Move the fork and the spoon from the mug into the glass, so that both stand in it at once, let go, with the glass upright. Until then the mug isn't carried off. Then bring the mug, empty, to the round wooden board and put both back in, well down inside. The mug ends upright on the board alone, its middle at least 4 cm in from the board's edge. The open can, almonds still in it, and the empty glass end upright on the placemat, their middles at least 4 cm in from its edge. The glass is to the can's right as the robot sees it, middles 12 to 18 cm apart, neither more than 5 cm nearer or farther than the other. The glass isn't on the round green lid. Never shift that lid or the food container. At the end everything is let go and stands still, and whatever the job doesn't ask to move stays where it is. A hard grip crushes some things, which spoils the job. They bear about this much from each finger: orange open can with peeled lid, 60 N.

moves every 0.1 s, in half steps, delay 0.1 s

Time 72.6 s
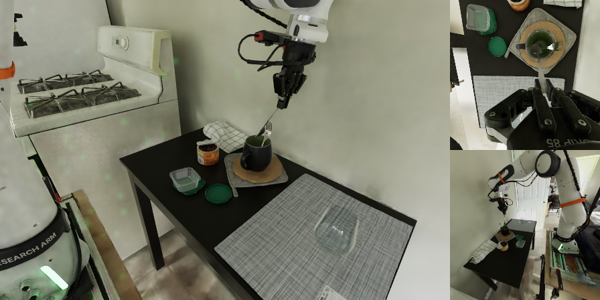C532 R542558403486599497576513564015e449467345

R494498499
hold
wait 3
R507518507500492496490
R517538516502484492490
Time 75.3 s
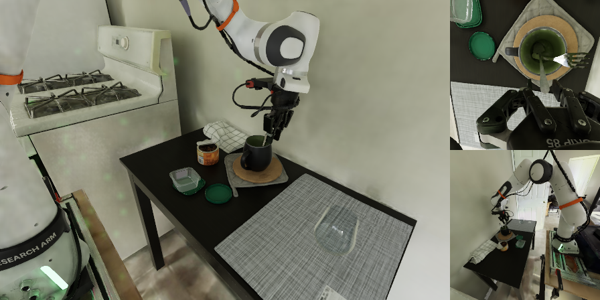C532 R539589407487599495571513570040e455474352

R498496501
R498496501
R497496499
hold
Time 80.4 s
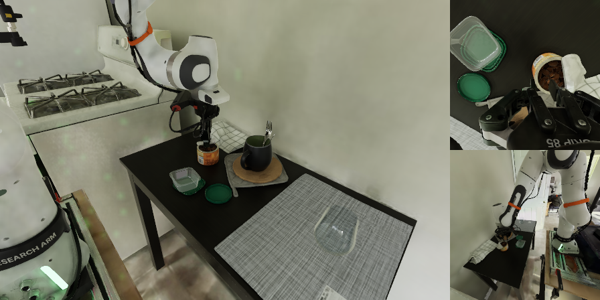C532 R484607426502600502508498600030e435463352

R495546496497500502494
R495524496497502502494
R498510501498502501472
R501506502498502501476
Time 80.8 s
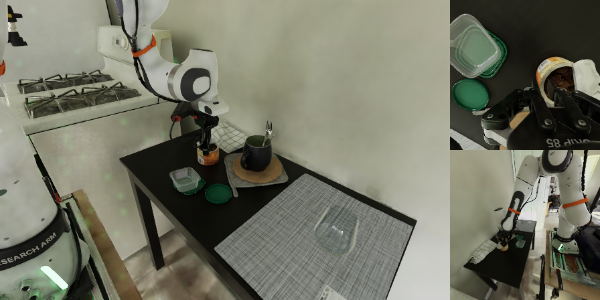C532 R484612425501600501507499600020e437465355

R501506502498502501480
R500506500498502501490
R500506500498502501490
R500506500498502501490
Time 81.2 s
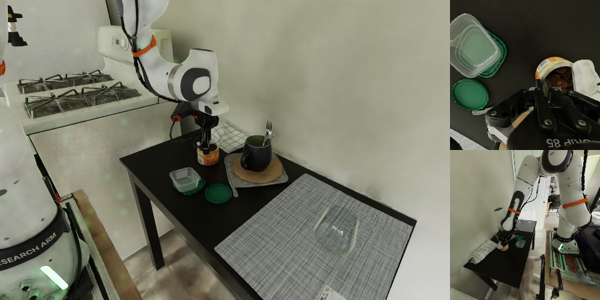C532 R484612425501600501508499600010e437465355

R500506500
R500506500
R500506500
R500506500
R500506500
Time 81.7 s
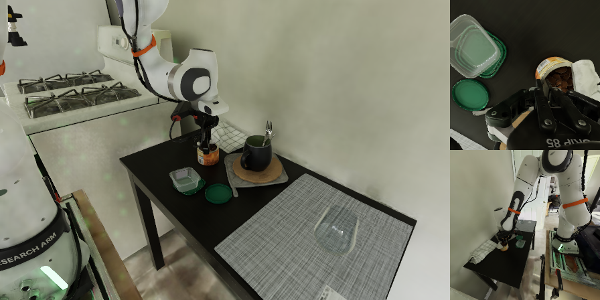C532 R484612425501600501508499600010e437465355

R500506500
R500506500
R500506500
R500506500
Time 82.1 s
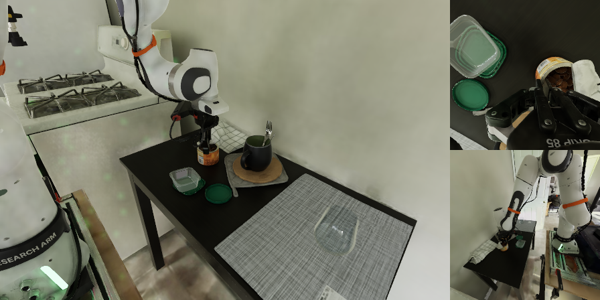C532 R484612425500600500508500600010e437465355

R500506500
R500506500
R500506500
R500506500
R500506500
R500506500
R500506500
R500506500
R496490493497500502490
R492472486
R494442464
R497414441
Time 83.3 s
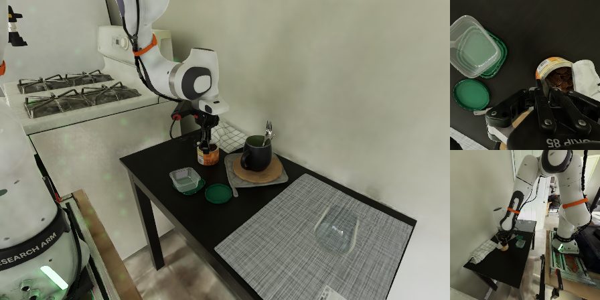C532 R484612425500600499509501600010e437465354

R509392400
R518380365
R531394333506496499490
R538412317506494499490
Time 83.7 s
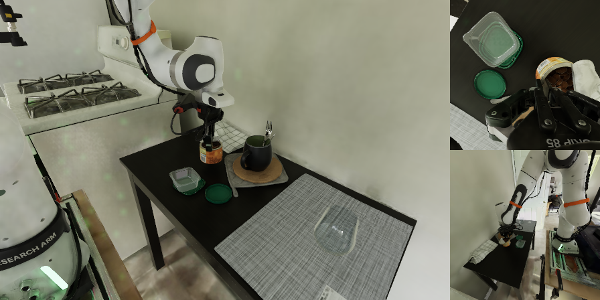C532 R489601411500600496510504599010e433460345

R549440315508494498490
R557462324509494499490
R574482342509494499490
R592494359508494498490
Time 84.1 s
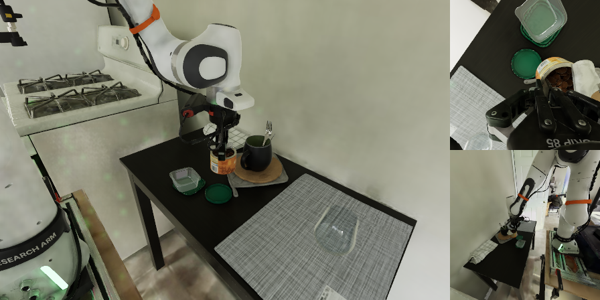C532 R499596388500600496510504599010e430455334

R614506383508496498490
R629514400510496496490
R649520422508494498490
R665526436508494498490
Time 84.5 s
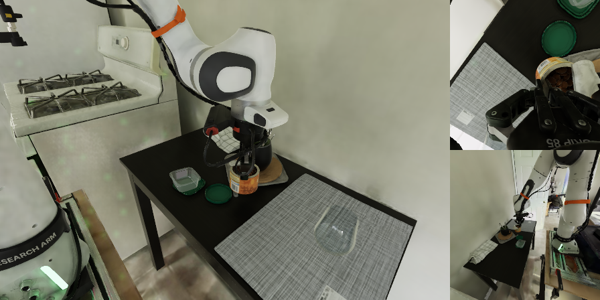C532 R515597367500600497511503599010e435456331

R674530454505494497490
R676532465506494499490
R641534481506494501490
R609536494506494501490
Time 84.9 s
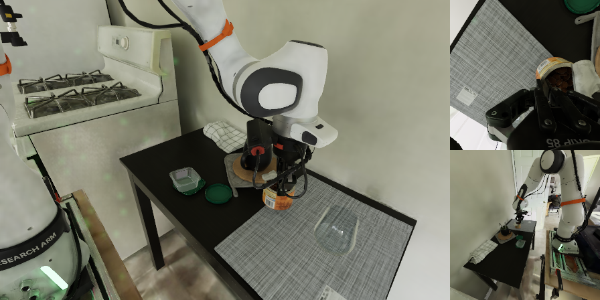C532 R539602357501600497510502599010e449463335

R565522507506494501490
R533508515506496501490
R513492518508496502490
R503482517508496502490
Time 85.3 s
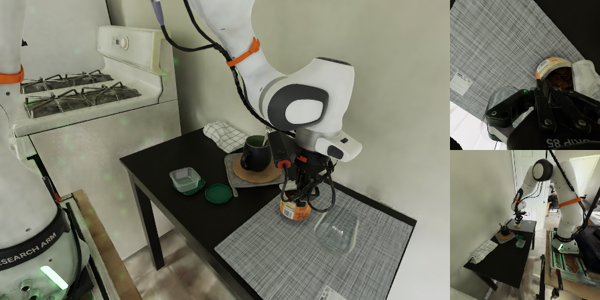C532 R550608355501600496510504599010e458471338

R501476516510496501490
R499478514509496499490
R497480511507496500490
R494484506506498501490
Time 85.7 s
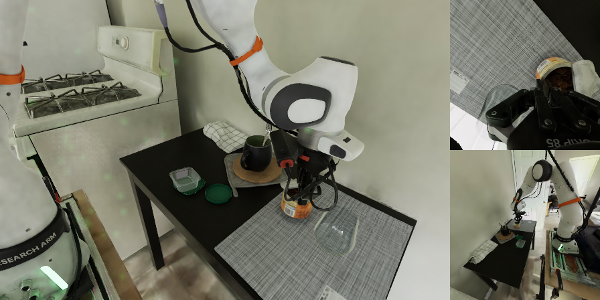C532 R551608356501600498509502600010e459471339

R492486502
R493490500
R494496499
R494502499
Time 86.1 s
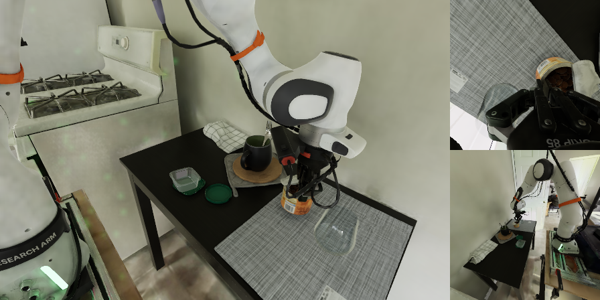C532 R551605357500600500508500600010e458470337

R493504500
R494506499
R496504498
hold
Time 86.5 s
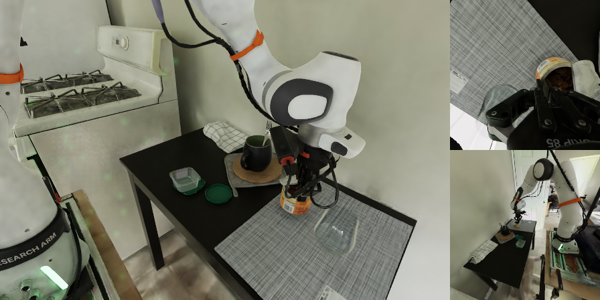C532 R550606357499600500508500600010e458470337

hold
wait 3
R508514502500500496490
R514528503500500493490
R511536503
